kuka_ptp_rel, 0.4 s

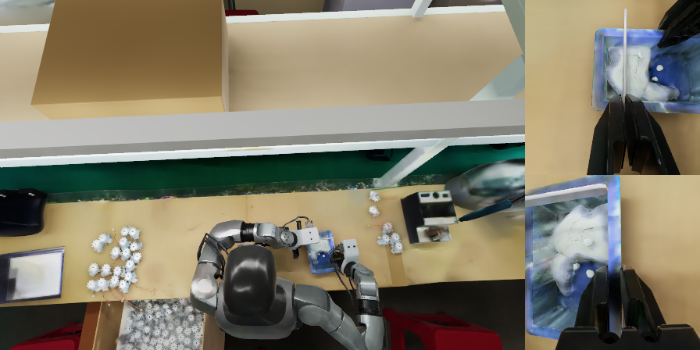R joints 30 -50 -29 -26 57 52 28, 141 -264 29, 48 33 -82, 13 -94 -30, 8. L joints -79 7 -67 0 -78 59 20, 182 -171 69, 8 -65 -75, -99 -13 1, 2. Camera 44 -20 1141, 33 2 -94, 3 -100 -1

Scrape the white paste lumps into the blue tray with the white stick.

R: PTP_REL {A1 0.16, A2 -0.12, A3 -0.09, A4 0.39, A5 -0.62, A6 -0.67, A7 1.20}
R: GRIP(0.0)
L: PTP_REL {A1 2.59, A2 -0.55, A3 -4.22, A4 2.92, A5 5.22, A6 -4.67, A7 -3.56}
L: GRIP(0.0)
